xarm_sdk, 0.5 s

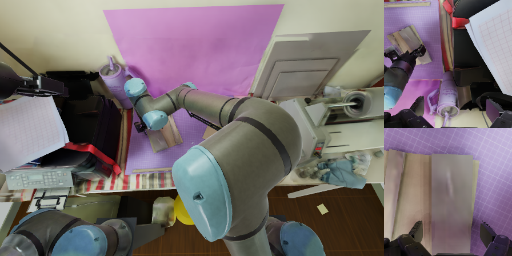R 476 188 42, -1 1 -100, -45 89 1, 81. L 371 372 445, 50 0 -86, -1 100 0, 87. Camera 66 -7 779, 49 0 -87, -2 -100 0
right.set_servo_cartesian([475.8, 188.1, 41.6, 179.6, -0.1, -153.3])
right.set_gripper_position(788)
left.set_servo_cartesian([370.8, 372.0, 444.6, 180.0, 30.2, -179.6])
left.set_gripper_position(845)

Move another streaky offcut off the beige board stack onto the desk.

right.set_servo_cartesian([474.9, 188.0, 21.4, 179.6, -0.2, -153.2])
right.set_gripper_position(795)
